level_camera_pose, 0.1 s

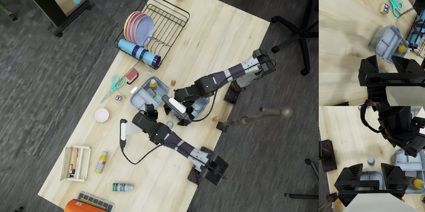R 62 1073 140, -46 73 -51, -74 0 67, 65. L -71 1100 167, -22 84 50, 10 -49 87, 55. Camera 1244, -1 98 19, 100 1 0
R515768285454573449426500567065 L482775292478584550510451587055

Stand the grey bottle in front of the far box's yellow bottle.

R515768285454572449425500567065 L470767299455571554545466583056
